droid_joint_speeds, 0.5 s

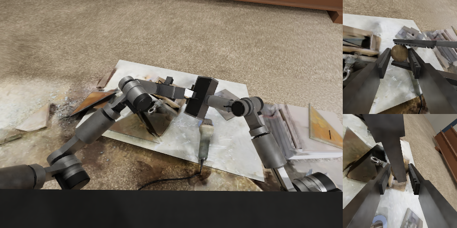R joints 130 -91 -111 -72 34 52 -64, 666 -32 330, 68 56 -48, 72 -36 59, 27. L joints -120 -105 137 -81 -6 63 -29, 664 -27 334, 54 -52 -66, -49 -83 26, 27. Torso joints 46. Base. Camera 148 -1 874, 59 1 -81, 1 -100 -1

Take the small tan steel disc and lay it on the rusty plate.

[0.00, 0.00, 0.00, 0.00, 0.00, 0.00, -0.01, 0.85, 0.00, 0.00, 0.00, 0.00, 0.01, 0.00, 0.00, 0.53, 0.000, 0.000, 0.000, 0.000]
